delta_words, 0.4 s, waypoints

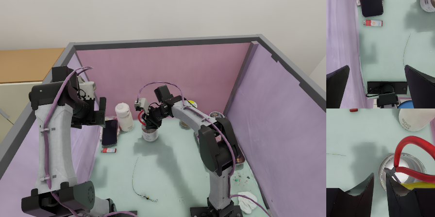R -88 661 481, -76 65 7, 11 2 99, 18. L -278 498 372, -3 88 47, 100 0 5, 87. Camera 806, -1 74 67, 100 1 0

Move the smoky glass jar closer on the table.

R left 3 down 16 away 4 cw 1 open 1
